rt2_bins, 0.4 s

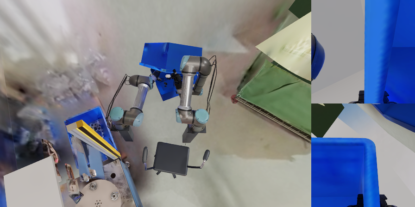R -731 42 474, -78 58 22, -57 -52 -64, 22. L -368 110 901, -49 -42 76, -58 -50 -64, 22. Camera 512 -14 2193, -41 -1 -91, -3 100 0

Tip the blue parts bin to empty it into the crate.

0 128 128 128 129 128 128 255 128 128 128 128 129 128 255
